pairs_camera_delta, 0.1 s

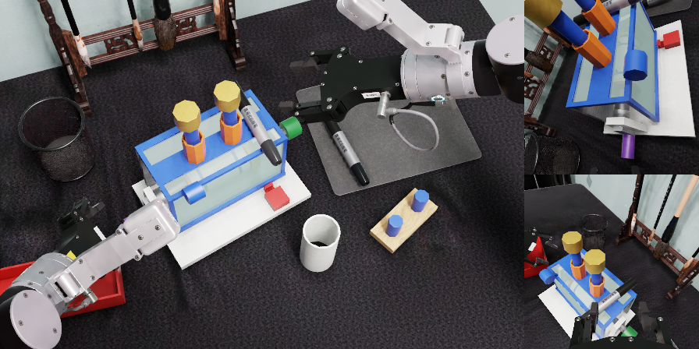R 44 -104 777, -85 2 53, 23 -88 40, 48. L -201 66 837, 15 -33 93, 54 82 20, 41. Camera 840, 0 -48 -88

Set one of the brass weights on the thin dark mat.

R: position x=-18 y=-4 z=-22 rotation rx=-2.9 ry=-1.2 rz=-4.6 grip=-1 | L: position x=+17 y=+7 z=-3 rotation rx=-4.1 ry=-2.0 rz=+5.2 grip=-1
